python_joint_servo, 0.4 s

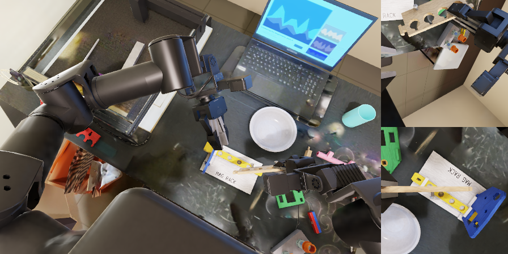R joints -58 -67 84 -125 12 18 60, 359 -181 192, 9 26 -96, 77 59 24, 8. L joints -42 31 -51 -101 26 57 -86, 324 12 268, -58 -67 -45, -76 26 59, 24. Camera 166 16 899, 24 13 -96, 49 -87 0
right.servo_j([-1.016, -1.176, 1.465, -2.184, 0.202, 0.307, 1.045])
right.gripper.move(0.008)
left.servo_j([-0.737, 0.549, -0.890, -1.759, 0.447, 0.994, -1.496])
left.gripper.move(0.024)

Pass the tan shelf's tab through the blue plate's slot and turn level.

right.servo_j([-0.971, -1.171, 1.455, -2.115, 0.098, 0.325, 0.985])
right.gripper.move(0.000)
left.servo_j([-0.813, 0.589, -0.994, -1.782, 0.429, 0.879, -1.519])
